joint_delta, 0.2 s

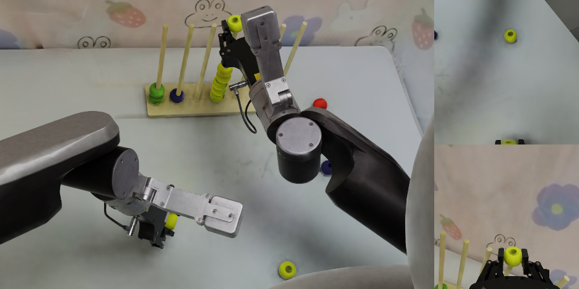R joints 30 17 -55 -98 28 29 -44, 561 14 220, 97 20 -15, 23 -94 27, 26. L joints -55 64 83 -121 -4 26 -50, 293 121 68, 6 -42 -90, -92 34 -22, 26. Camera 0 204 860, 47 -19 -86, -9 -98 16

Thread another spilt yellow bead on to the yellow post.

R491496509501508483498494 L505506493491491509520494
